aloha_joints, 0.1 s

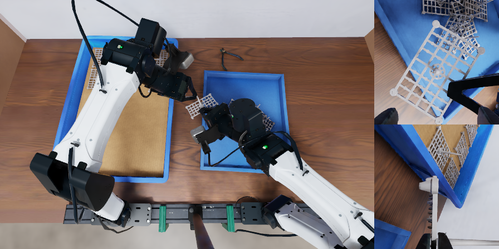R joints 33 72 43 -4 -11 -96, 306 -22 204, 61 60 -52, 37 36 85, 2. L joints -18 104 105 -73 34 3, 340 31 266, 7 -60 -80, -48 -72 50, 50. Camera 55 28 794, 34 0 -94, 0 -100 0
[-0.312, 1.815, 1.829, -1.268, 0.596, 0.045, 0.54, 0.574, 1.251, 0.752, -0.068, -0.184, -1.677, 0.03]

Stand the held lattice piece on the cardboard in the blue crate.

[-0.337, 1.837, 1.766, -1.215, 0.604, 0.033, 0.54, 0.574, 1.251, 0.752, -0.068, -0.184, -1.677, 0.00]
